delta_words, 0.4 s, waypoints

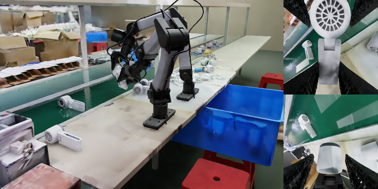R -123 316 1309, -34 86 -39, 75 49 44, 78. L -102 355 1229, -65 66 37, 75 50 43, 41. Camera 460, 0 33 95, 100 0 0

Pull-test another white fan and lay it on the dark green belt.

R down 2 away 1 tipaway 0 open 1 L right 1 tipaway 0 close 41
